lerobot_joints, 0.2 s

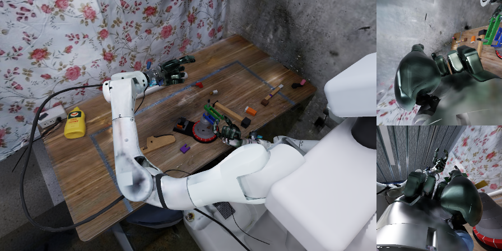R joints -76 -20 -25 -86 129 -56 27, 361 -1 196, 87 0 50, 2 -100 -4, 21, tips 43 -140 242, 43 -172 242, 37 -138 147, 59 -137 142, 72 -143 123. L joints 10 53 29 -98 -71 59 -41, 506 47 446, -47 -86 22, 45 -45 -77, 34, tips -34 149 231, -32 193 230, -9 153 138, 12 156 132, 27 165 118. Camera -57 482 1002, 47 -35 -81, -59 -80 0
{"right_j1.pos": -76.3, "right_j2.pos": -19.7, "right_j3.pos": -25.1, "right_j4.pos": -85.8, "right_j5.pos": 128.9, "right_j6.pos": -55.7, "right_j7.pos": 27.1, "right_grip.pos": 23, "right_thumb_x.pos": 42.9, "right_thumb_y.pos": -140.5, "right_thumb_z.pos": 241.9, "right_index_x.pos": 42.8, "right_index_y.pos": -172.4, "right_index_z.pos": 241.8, "right_middle_x.pos": 36.8, "right_middle_y.pos": -137.6, "right_middle_z.pos": 146.5, "right_ring_x.pos": 59.1, "right_ring_y.pos": -137.0, "right_ring_z.pos": 141.9, "right_little_x.pos": 72.5, "right_little_y.pos": -143.1, "right_little_z.pos": 123.0, "left_j1.pos": 9.6, "left_j2.pos": 53.1, "left_j3.pos": 29.4, "left_j4.pos": -97.8, "left_j5.pos": -71.2, "left_j6.pos": 59.1, "left_j7.pos": -41.4, "left_grip.pos": 35, "left_thumb_x.pos": -33.8, "left_thumb_y.pos": 149.3, "left_thumb_z.pos": 231.4, "left_index_x.pos": -31.8, "left_index_y.pos": 193.3, "left_index_z.pos": 229.6, "left_middle_x.pos": -9.2, "left_middle_y.pos": 153.0, "left_middle_z.pos": 137.5, "left_ring_x.pos": 12.3, "left_ring_y.pos": 155.6, "left_ring_z.pos": 131.6, "left_little_x.pos": 26.6, "left_little_y.pos": 165.2, "left_little_z.pos": 118.3}

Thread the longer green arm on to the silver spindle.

{"right_j1.pos": -75.7, "right_j2.pos": -19.5, "right_j3.pos": -25.4, "right_j4.pos": -84.2, "right_j5.pos": 127.8, "right_j6.pos": -56.2, "right_j7.pos": 28.5, "right_grip.pos": 0, "right_thumb_x.pos": 43.0, "right_thumb_y.pos": -140.6, "right_thumb_z.pos": 241.8, "right_index_x.pos": 42.9, "right_index_y.pos": -172.1, "right_index_z.pos": 241.7, "right_middle_x.pos": 36.8, "right_middle_y.pos": -137.6, "right_middle_z.pos": 146.5, "right_ring_x.pos": 59.1, "right_ring_y.pos": -137.0, "right_ring_z.pos": 141.9, "right_little_x.pos": 72.5, "right_little_y.pos": -143.1, "right_little_z.pos": 123.0, "left_j1.pos": 9.6, "left_j2.pos": 53.1, "left_j3.pos": 29.4, "left_j4.pos": -97.8, "left_j5.pos": -71.2, "left_j6.pos": 59.1, "left_j7.pos": -41.4, "left_grip.pos": 38, "left_thumb_x.pos": -33.8, "left_thumb_y.pos": 149.5, "left_thumb_z.pos": 231.3, "left_index_x.pos": -31.8, "left_index_y.pos": 193.1, "left_index_z.pos": 229.6, "left_middle_x.pos": -9.2, "left_middle_y.pos": 153.0, "left_middle_z.pos": 137.5, "left_ring_x.pos": 12.3, "left_ring_y.pos": 155.7, "left_ring_z.pos": 131.5, "left_little_x.pos": 26.6, "left_little_y.pos": 165.2, "left_little_z.pos": 118.3}
